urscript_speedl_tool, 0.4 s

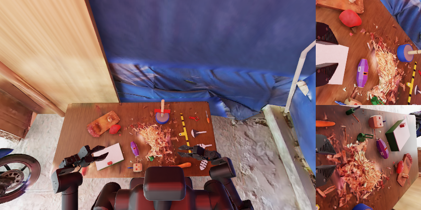R 138 1147 216, -72 66 21, 25 -3 97, 22. L -366 1097 206, 48 76 44, 59 9 -80, 37. Camera 1268, -1 90 44, 100 1 0

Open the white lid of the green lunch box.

speedl(in_tool([0.030, -0.104, 0.060, 0.35, -0.04, -0.28]), a=5) # right
rq_move(204) # right
speedl(in_tool([-0.076, 0.070, 0.004, -0.24, -0.21, 0.16]), a=5) # left
rq_move(168) # left
